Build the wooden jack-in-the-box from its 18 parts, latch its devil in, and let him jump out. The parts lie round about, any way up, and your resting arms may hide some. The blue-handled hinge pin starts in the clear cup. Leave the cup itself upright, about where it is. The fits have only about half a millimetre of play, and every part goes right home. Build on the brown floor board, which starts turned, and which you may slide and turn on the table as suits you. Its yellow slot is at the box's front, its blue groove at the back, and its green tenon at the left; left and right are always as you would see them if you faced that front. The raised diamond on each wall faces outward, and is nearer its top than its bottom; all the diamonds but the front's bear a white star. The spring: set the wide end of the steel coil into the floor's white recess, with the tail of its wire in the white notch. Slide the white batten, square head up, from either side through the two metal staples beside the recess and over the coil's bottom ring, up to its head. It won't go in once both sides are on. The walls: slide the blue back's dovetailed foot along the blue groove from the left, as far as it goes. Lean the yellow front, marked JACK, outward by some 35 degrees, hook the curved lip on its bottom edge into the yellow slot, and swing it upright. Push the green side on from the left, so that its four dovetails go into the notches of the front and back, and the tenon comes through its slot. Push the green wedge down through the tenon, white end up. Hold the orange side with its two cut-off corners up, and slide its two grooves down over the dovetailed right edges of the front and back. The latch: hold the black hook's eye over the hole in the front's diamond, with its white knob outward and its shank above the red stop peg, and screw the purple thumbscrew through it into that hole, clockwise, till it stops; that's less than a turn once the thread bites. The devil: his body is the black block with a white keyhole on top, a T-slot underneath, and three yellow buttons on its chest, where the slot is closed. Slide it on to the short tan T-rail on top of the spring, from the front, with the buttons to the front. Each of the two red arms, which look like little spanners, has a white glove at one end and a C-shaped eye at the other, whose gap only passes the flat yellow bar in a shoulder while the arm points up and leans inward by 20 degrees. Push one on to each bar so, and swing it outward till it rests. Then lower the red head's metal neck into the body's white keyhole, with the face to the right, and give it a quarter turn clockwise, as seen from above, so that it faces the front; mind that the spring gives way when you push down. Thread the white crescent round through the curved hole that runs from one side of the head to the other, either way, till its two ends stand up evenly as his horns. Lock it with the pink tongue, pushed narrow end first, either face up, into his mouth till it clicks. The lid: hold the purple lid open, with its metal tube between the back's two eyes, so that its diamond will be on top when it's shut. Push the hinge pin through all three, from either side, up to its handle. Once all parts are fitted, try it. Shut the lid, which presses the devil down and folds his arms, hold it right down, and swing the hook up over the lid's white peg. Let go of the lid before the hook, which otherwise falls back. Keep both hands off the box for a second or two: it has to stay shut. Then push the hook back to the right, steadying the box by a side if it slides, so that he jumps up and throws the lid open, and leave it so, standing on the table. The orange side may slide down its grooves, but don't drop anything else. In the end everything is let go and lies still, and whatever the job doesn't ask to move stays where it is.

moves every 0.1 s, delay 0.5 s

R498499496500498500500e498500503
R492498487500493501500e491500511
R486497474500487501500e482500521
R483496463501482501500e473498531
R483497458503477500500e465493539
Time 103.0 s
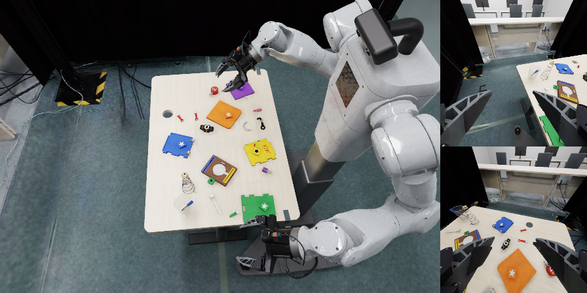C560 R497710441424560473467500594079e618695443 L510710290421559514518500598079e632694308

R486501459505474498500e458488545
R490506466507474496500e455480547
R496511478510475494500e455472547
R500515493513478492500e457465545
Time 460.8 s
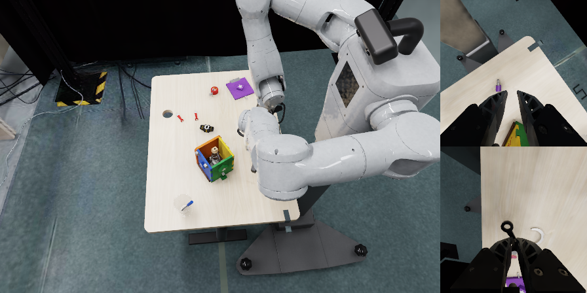C560 R543756428501599515403505475009e523622447 L539742362522597486449499414018e528627310

R500500497498481500492
R499499497498481500492
R499499497499481501492
R499500498499481501492e499499486
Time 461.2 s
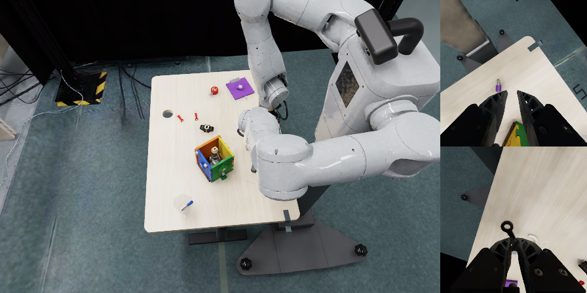C560 R542756426498599510414504450009e522619441 L539742362522597486449499414018e528627310

R500500497499481501492e499500487
R501500498499482501492
R501500497499481501492
R500500498499481502492
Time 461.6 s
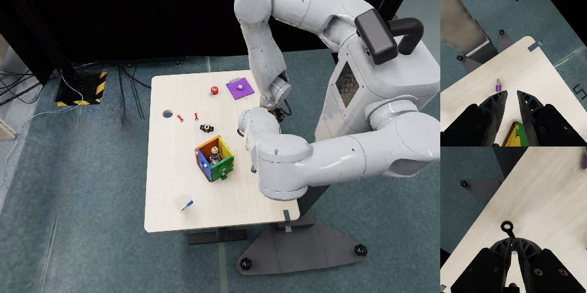C560 R542756424495600506431501428009e521618433 L539742362522597486449499414018e528627310

R500500498499481502492
R501500498500481502492
R500500498500481502492
R501500497500481502492
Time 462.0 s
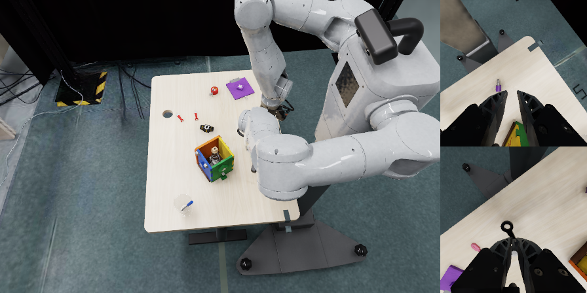C560 R541756422492600502453498412009e520618427 L539742362522597486449499414018e528627310

R500500498500481503492
R501500497500481503492
R501500498501481503492
R501500497501481503492
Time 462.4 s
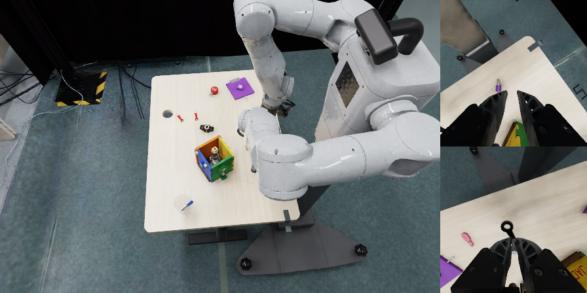C560 R541756421489599498479495402009e520618418 L539742362522597486449499414018e528627310

R500502496501481503492e502508486
R500504495501481503492e502510489
R498508492500482504492
R498512490501481504492
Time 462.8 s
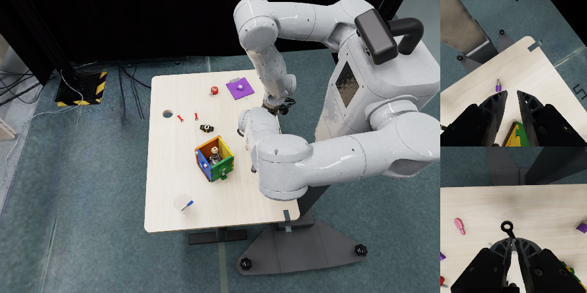C560 R540756419485599494507495400009e521620410 L539742362522597486449499414018e528627310

R499513491501483504492
R499512491501487503492e501514496
R500509495501491502492e497508507
R500508495499496501492
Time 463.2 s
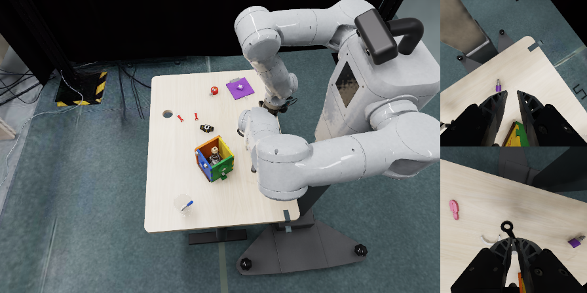C560 R540757417482598490534496406009e522624403 L539742362522597486449499414018e528627310

R501508497499497500492
R500507498
R500503499e495501513
R501503500e494501517
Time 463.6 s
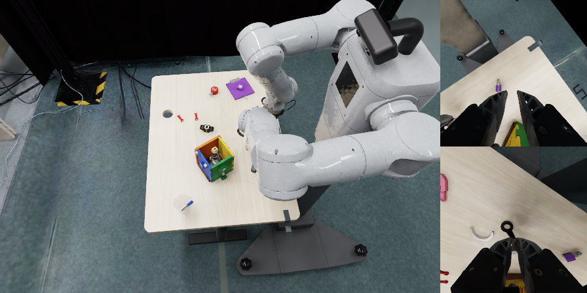C560 R539761413480597487554500416009e524630397 L539742362522597486449499414018e528627310

R500504499
R500505499
R501504499
R501504499e496502514
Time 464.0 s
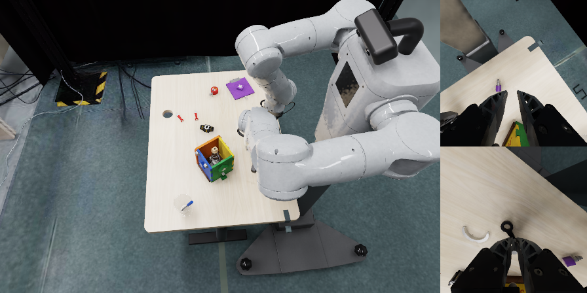C560 R539764412480597486557500418009e523632399 L539742362522597486449499414018e528627310

R501504500e495502516
R500502499
hold
hold
